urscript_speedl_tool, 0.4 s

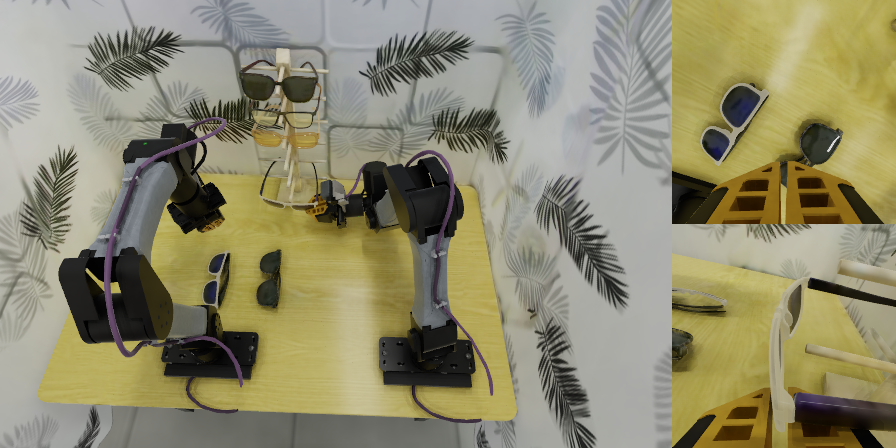R -67 800 526, -99 13 0, -3 -20 98, 4. L -265 706 430, 11 99 10, 83 -15 54, 0. Camera 871, 0 86 52, 100 0 0

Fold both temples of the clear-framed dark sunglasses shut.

speedl(in_tool([0.036, -0.113, 0.001, 0.01, -0.01, 0.03]), a=5) # right
rq_move(255) # right
speedl(in_tool([0.018, 0.061, -0.012, -0.09, -0.05, -0.38]), a=5) # left
rq_move(255) # left
